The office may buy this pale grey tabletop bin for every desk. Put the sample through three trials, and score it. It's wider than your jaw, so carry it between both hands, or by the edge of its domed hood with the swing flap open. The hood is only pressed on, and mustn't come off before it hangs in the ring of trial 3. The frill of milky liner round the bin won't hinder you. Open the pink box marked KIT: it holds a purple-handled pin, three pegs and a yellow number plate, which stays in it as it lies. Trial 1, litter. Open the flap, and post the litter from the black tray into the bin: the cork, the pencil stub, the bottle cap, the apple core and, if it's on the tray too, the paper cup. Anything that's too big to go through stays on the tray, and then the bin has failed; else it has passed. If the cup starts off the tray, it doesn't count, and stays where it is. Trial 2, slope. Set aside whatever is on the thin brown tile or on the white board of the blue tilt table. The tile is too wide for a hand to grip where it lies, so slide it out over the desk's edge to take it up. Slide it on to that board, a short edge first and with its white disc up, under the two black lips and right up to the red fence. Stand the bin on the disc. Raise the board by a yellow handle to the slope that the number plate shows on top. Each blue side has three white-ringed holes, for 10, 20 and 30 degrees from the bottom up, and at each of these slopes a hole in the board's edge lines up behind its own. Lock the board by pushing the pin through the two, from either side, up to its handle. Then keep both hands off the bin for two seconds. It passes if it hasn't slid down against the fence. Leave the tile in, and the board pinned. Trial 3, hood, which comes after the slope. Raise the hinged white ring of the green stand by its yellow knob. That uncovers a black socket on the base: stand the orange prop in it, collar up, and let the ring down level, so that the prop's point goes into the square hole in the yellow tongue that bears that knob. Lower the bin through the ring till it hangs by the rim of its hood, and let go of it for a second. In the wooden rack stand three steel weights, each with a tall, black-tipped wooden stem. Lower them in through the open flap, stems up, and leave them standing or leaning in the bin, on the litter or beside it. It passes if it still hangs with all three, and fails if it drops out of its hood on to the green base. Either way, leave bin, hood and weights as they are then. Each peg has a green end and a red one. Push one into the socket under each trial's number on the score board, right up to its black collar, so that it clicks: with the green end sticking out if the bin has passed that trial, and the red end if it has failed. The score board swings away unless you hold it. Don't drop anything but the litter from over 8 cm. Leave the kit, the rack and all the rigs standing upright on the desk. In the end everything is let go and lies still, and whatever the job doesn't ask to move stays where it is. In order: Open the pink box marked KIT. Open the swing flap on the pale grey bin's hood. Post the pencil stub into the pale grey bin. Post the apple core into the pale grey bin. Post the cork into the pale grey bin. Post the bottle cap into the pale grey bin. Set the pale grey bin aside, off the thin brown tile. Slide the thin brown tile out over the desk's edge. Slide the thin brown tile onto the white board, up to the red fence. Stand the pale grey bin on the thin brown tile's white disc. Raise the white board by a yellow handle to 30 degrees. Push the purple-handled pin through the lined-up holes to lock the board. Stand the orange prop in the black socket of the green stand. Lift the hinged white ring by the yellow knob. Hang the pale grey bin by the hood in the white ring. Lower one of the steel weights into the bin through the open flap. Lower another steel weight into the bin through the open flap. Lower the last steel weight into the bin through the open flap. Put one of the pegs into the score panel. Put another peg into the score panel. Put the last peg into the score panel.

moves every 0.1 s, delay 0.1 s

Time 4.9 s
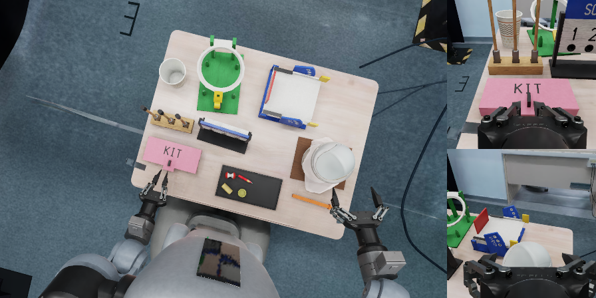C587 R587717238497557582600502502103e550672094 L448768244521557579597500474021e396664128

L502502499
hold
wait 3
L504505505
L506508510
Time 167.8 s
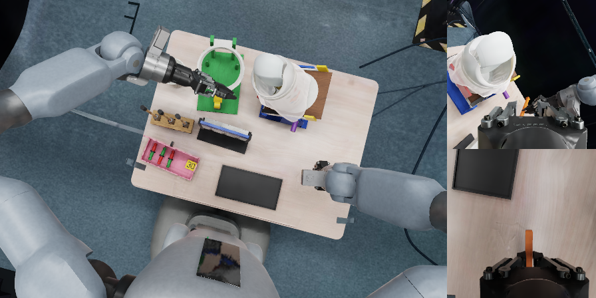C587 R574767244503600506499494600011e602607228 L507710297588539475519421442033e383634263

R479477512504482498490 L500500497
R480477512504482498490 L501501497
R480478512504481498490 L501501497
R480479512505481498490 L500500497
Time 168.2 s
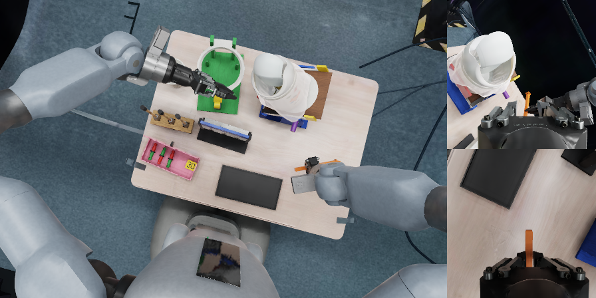C587 R566758249504599513472489595011e594599232 L507710297588539475519421442033e383634263

R478479512505482498490 L500500497
R478479511504482498490 L501501497
R478479514505482497490 L501501497
R476479514505482498490 L500500497
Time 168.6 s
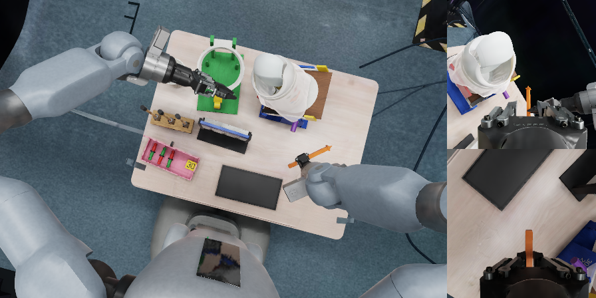C587 R558750254503598521448484584011e586591234 L507710297588539475519421442033e383634263

R475480513506482498490 L500500497
R476480514506482498490e490487498 L501501497
R475482513506482498490e495490497 L501501497
R476482515506483498490 L500500497
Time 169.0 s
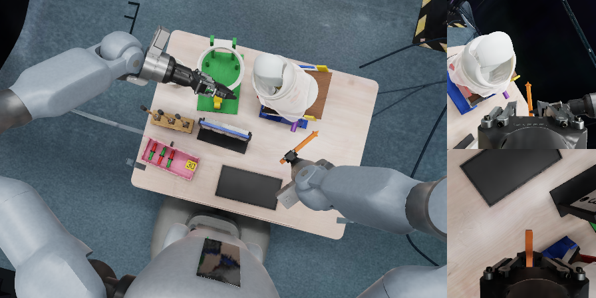C587 R548742260499596529428479566011e579585235 L507710297588539475519421442033e383634263

R475483514507482497490 L500500497
R475483515507482497490e494493499 L501501497
R473484513507483497490e502497497 L501501497
R473484515508484498490 L500500497
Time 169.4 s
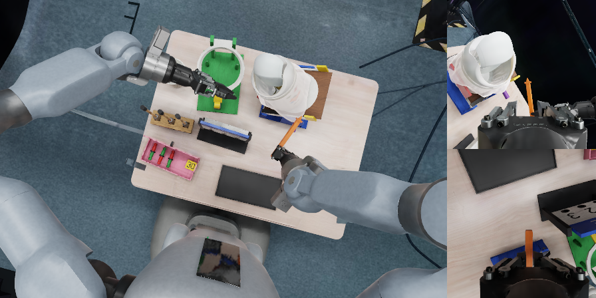C587 R539735265495592538413478543011e575581235 L507710297588539475519421442033e383634263

R472485515508483498490 L500500497
R473486516509483497490e497500502 L501501497
R473487516509484497490e503505502 L501501497
R474490512508486498490 L500500497
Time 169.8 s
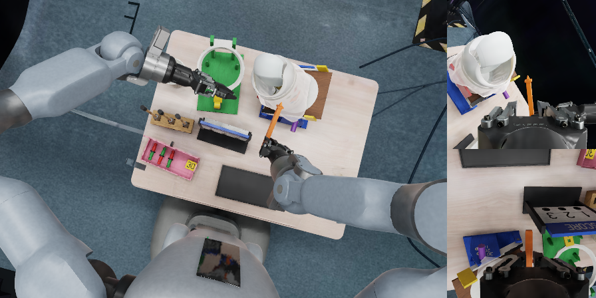C587 R529730271490588546405478520011e573581235 L507710297588539475519421442033e383634263

R483493508506491498490 L500500497
R486495506505493498490e507508502 L501501497
R485495508505493498490e514512502 L501501497
R485497507504494499490 L500500497
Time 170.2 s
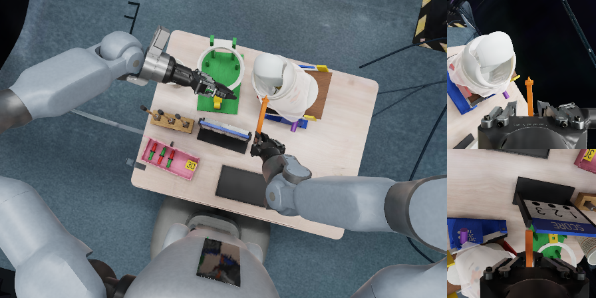C587 R522728274485584552402481503011e572583237 L507710297588539475519421442033e383634263

R487497507504494499490 L500500497
R490497507503495499490e510510501 L501501497
R492498506503497499490e519515500 L501501497
R493499506502498500490 L500500497
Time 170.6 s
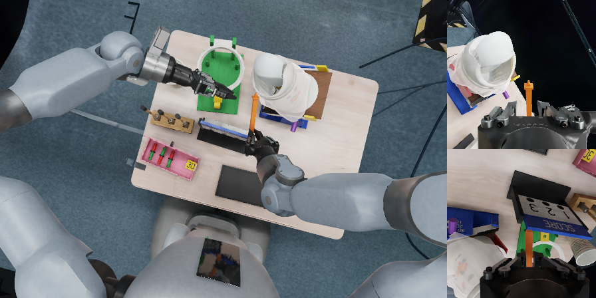C587 R518727276483582555402483496012e574585238 L507710297588539475519421442033e383634263

R491499505502497500490 L500500497
R492498506503497499490e511512501 L501501497
R492499505503497499490e517516500 L501501497
R496500502 L500500497
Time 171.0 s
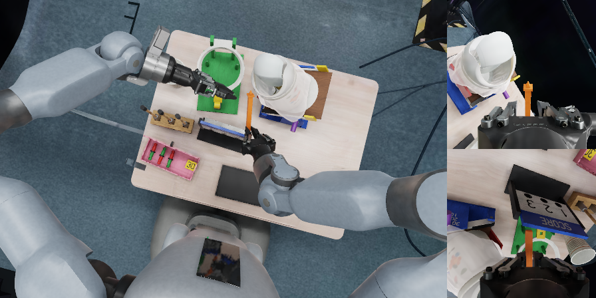C587 R516727278482580557402485490012e578589238 L507710297588539475519421442033e383634263

R498499502 L500500497
R499499502 L501501497
R499499502 L501501497
R499499502 L500500497
R499499502 L500500497
R499499502 L501501497
R499499502 L501501497
L500500497
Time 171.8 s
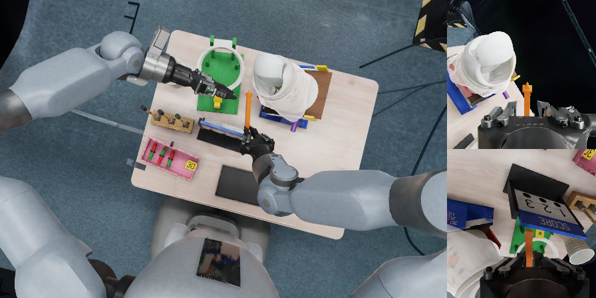C587 R515727278481580557402484490012e580591238 L507710297588539475519421442033e383634263

L500500497
L501501497
L501501497
L500500497
L507503496
L514506494499501499500
L518508492
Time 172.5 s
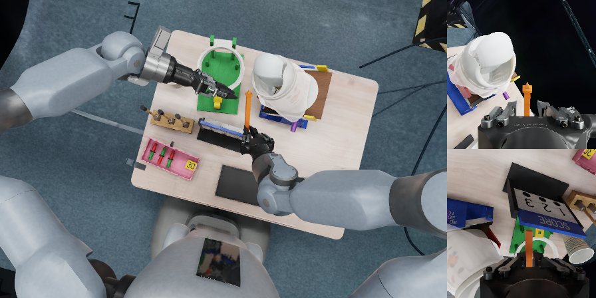C587 R515726278481580557402484490012e580591238 L510711296589539474518420442033e384635263

L516508495
L510505497
L508504496e508496506
L508504497e508495507
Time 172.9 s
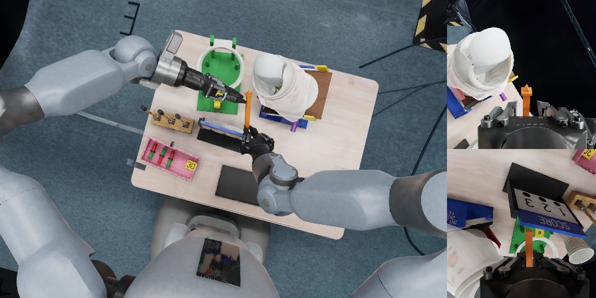C587 R515726278481580557402484490012e580591238 L514713295589538474518420443033e388636266

L508505495
L505503497
L504503497
L505504496
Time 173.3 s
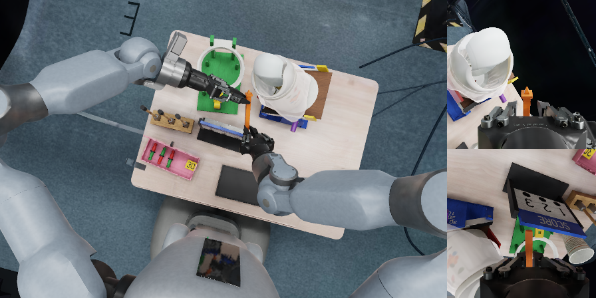C587 R515726278481580557402484490012e580591238 L517714294589538474518420442033e390635268

L506504496
L506504496e507496505
L505503496e507494505
L502502497500500500467
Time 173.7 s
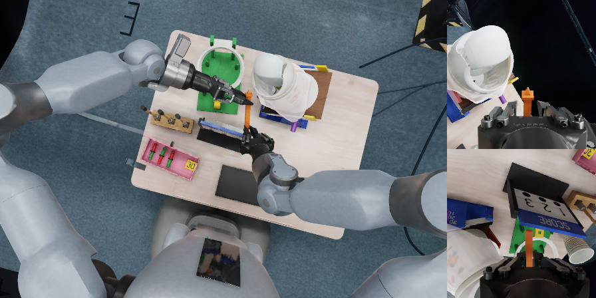C587 R515726278481580557402484490012e580591238 L519715294589539474518420442033e392635269

L501500498500500499467
L500501497499500500477
L500501497499501500490
L500501497499501500490
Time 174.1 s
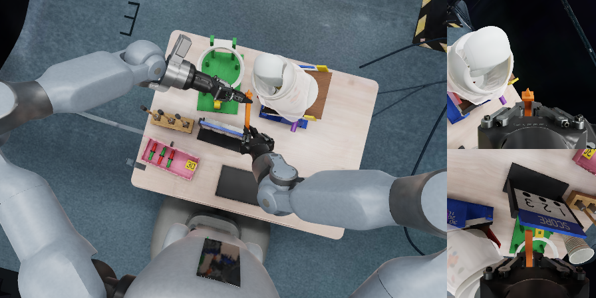C587 R515726278481580557402484490012e580591238 L519715294589538475518420442011e392634269

L500501497499500500490
L500501497
L500501497
L500501497
L500501497
L500501497
L500501497
L500500498
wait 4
R500500500500500500525
R500500500500500500525
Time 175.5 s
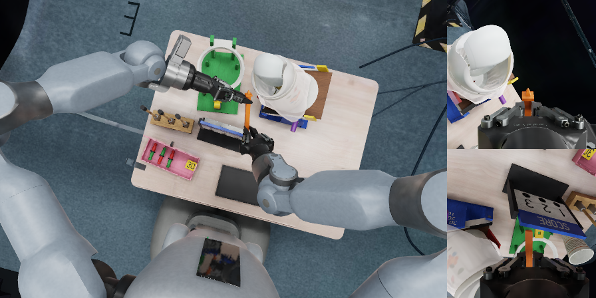C587 R515727278481580557402484490013e580591238 L519715294589538475518420443011e392635269

R500500500500500500521
R500500500500500500506
hold
hold
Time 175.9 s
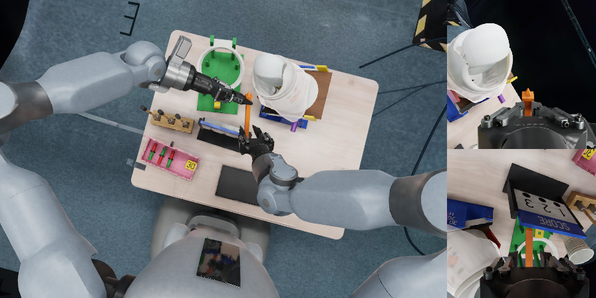C587 R515726278481580557402484490035e581591237 L519715293589538474517420443011e392635269

hold
R501494496
R503488491
R503485488e525500483
R503485487e529503482
R499492490 L493497502
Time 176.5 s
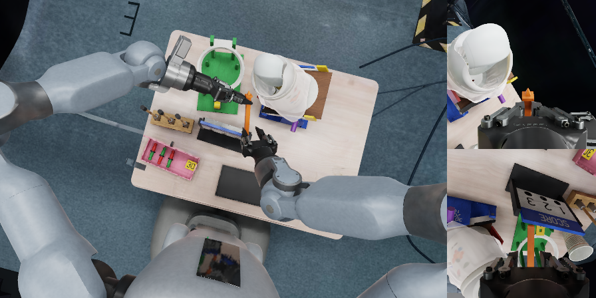C587 R517722276482580558402485491035e585590234 L519715293589538474517420443011e392634269

R498497494 L485494505e494491496
R498500498 L476493510505501499490e489489493
Re511509496 L472493513509502499490
Re514511496 L469500517513503498490
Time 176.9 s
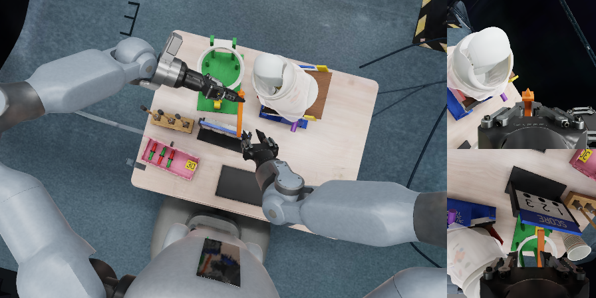C587 R517720274482580557402485490035e588591232 L512714295589538474516422439011e389632267

R499501498 L470505519517504497490
R498500498 L482505513510502498490
L481507512510502498490e491507493
Re509508497 L476511512515504497490e490510491
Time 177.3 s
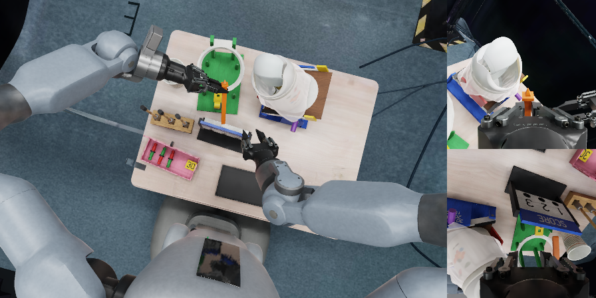C587 R517720274482580557402484491035e592594231 L502715301589540477509437423011e385632264

Re511509496 L481508512510501498490
R499501498 L482511508510502499490
R498500498 L478514508515504497490
R499500498 L481512507510502498490
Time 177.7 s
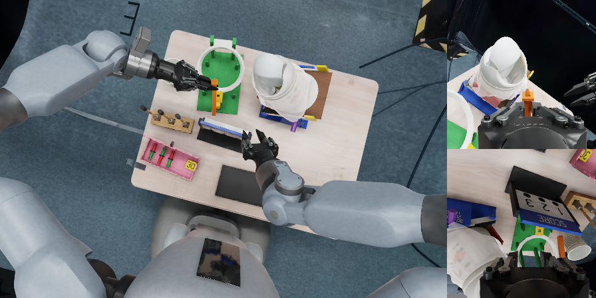C587 R517720274482580557402484491035e594596231 L494719305589541481505450413011e382634262

R499500498e507507497 L480517503510502499490
R499500498e509508497 L479519501515505498490
R498501498 L481518501510503499490
R498500498 L482519500510502499490e494512493
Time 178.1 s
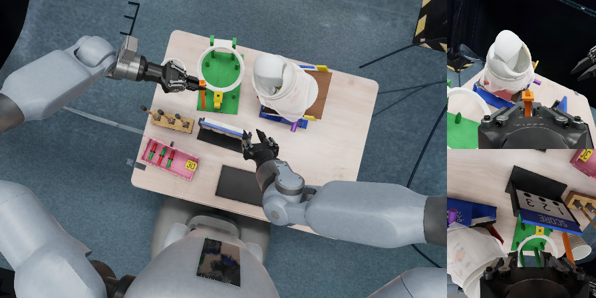C587 R517720275482580557402484491035e596597230 L486726306589542484499466406011e380637260

R498500498 L481521498513504498490e493514492
R498500499 L482519499510502498490
R499500498e507507497 L486515501508502499490
R499500498e508508497 L488513501509502499490
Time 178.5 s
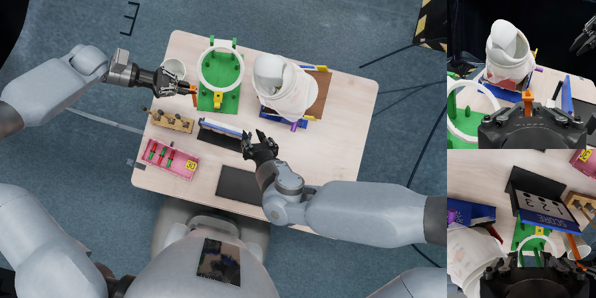C587 R517720275482580558402485490035e596598230 L478734305590542487494483402012e378641257

R499501498 L487514500508502499490
R498500498 L489512499506502499490
R498500498 L492509500504501500490
R498500498 L494507500504500500490
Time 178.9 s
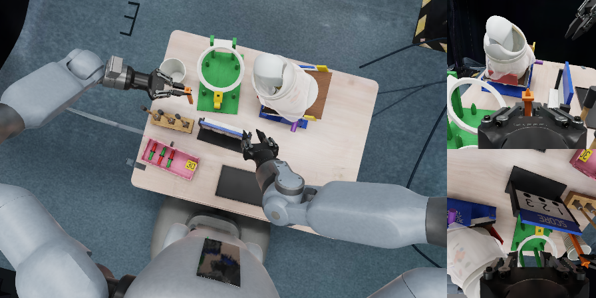C587 R517720275482580557402484491035e598600229 L474739305590542488491492401012e378643257

R498500498 L495505500504501499490
R499500498e506506497 L494506499e497508495
R499501498e506507497 L495506500502501500490e496509494
L496504501503500499490
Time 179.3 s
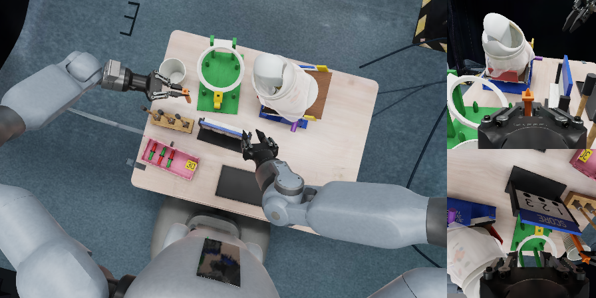C587 R517720274482580557402484490035e599600229 L472741305590542489489496401012e378644256

L495504501503500499490
L496503501
L498501501
hold
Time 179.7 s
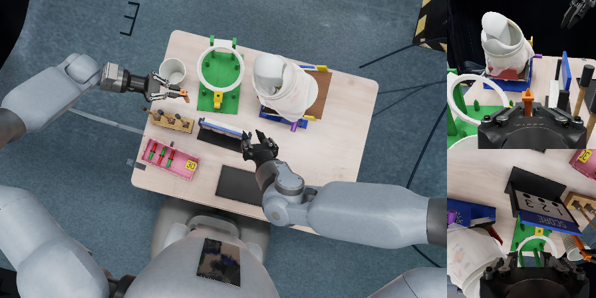C587 R517721274482580557402484490035e599602229 L471742305590542490489499401012e377646255

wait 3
R497504505499501500500
R494509510498501500500
R491516520496502499500
R489521525495503498500
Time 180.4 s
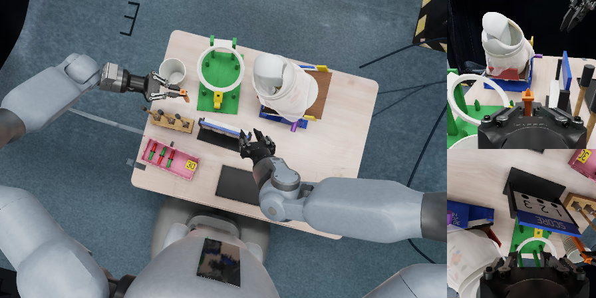C587 R515723276482582555402484491035e597603232 L471742305590542490489499401012e377646255

R487522530495503498500
R488522530494504498500
R490519529495504498500
R488520526494504498500e485525516
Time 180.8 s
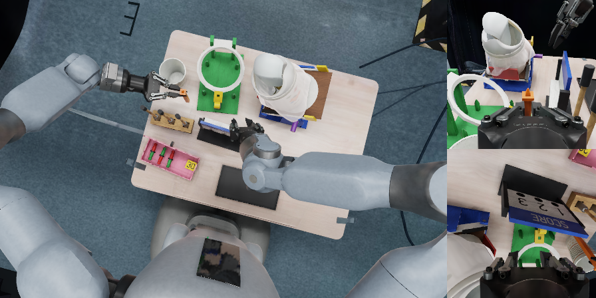C587 R509732285487587548401487496035e589610240 L471742305590542490489499401012e377646255

R487524524493504497500e484530516
R485524523493504498500
R483524519492504498500
R482525516491504497500
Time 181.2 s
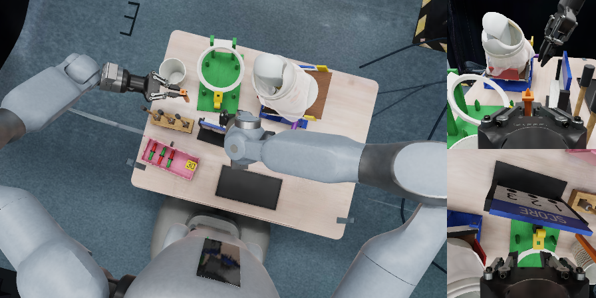C587 R503743293493593537400491503035e580621247 L471742305590542490489499401012e377646255

R482524513492503497500e478536512
R490513510496502498500e493532504
R492512506496503499500
R490512505495503498500
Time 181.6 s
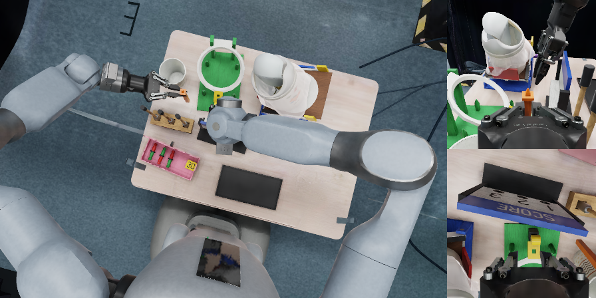C587 R497750296497596529400495506035e573632251 L471742305590542490489499401012e377646255

R489513505496502498500e488525503
R492511505497502499500e494527500
R494510502497502500500
R496507503498501499500
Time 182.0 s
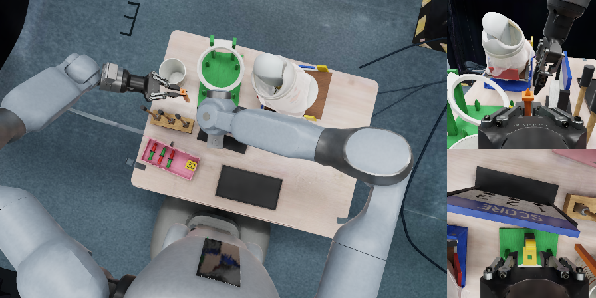C587 R494755297500597524400498508035e569639252 L471742305590542490489499401012e377646255

R496505502498501499500
R497506502e499521497
R497506502499501500500e501525495
R497508500497502500500
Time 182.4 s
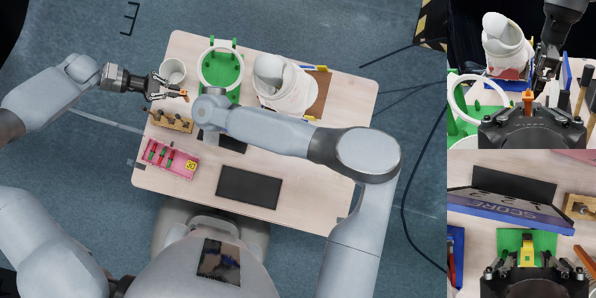C587 R492756297501598522400499508035e567643252 L471742305590542490489500401012e377646255

R499505502
R499501503
Re502508498
Re502507498
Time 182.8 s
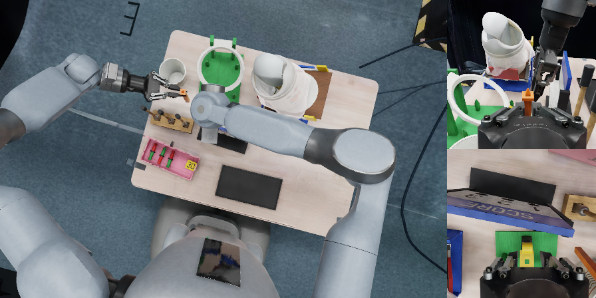C587 R492758298502598520400500510035e567647251 L471742305590542490489500401012e377646255

hold
hold
hold
R502507503
R502513505
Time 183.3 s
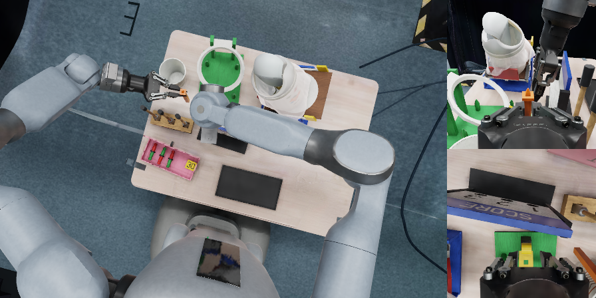C587 R491758298501598520400499510035e567650250 L471742305590542490489500401012e377646255

R502518505
R501517504e497523494
R502512502e500522493
R500510500
